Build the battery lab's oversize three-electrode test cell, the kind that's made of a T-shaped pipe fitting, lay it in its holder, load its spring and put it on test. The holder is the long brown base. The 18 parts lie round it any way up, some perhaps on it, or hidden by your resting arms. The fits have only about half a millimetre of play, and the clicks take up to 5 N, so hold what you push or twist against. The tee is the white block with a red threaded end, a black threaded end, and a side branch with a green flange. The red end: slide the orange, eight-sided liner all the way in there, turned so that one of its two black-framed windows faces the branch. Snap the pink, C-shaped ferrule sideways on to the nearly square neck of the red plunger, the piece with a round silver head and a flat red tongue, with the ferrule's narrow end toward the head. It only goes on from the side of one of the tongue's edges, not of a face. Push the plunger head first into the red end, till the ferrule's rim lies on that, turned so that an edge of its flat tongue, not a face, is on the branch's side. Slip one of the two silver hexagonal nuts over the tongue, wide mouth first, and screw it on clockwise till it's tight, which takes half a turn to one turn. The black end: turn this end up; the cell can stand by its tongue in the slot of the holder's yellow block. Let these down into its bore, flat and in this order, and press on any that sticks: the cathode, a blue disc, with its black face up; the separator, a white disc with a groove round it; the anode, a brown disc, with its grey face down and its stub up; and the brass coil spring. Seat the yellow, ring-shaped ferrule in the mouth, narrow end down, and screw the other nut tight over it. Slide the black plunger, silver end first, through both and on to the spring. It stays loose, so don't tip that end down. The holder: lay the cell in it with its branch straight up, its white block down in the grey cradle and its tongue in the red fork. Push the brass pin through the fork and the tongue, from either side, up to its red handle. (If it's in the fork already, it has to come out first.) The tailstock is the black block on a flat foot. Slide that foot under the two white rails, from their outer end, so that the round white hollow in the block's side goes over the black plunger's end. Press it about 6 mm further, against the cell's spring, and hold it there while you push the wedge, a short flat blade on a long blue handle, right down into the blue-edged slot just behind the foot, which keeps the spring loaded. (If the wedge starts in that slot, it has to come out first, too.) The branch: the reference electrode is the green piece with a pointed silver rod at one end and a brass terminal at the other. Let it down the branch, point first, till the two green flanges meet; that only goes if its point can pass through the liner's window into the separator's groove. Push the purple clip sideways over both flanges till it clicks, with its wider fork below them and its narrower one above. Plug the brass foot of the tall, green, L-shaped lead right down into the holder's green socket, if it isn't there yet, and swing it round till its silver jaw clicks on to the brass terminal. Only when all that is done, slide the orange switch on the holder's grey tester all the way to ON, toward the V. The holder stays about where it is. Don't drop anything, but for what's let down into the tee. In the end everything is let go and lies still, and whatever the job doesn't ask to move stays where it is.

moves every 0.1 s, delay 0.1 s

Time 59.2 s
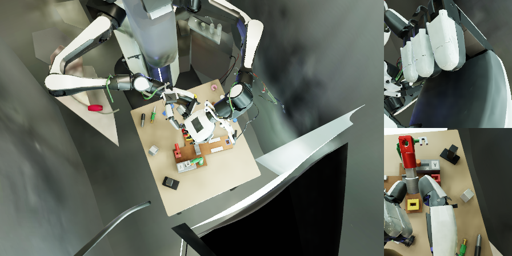C574 R490818342497579439405478477016 L508794336473578556417511445035

R484491499512499487490 L511496510487510506500
R486490500512498487490 L512497511486510506500
R487490501512497487490 L512498511486509506500
R490491502512495487490 L513499512486507506500
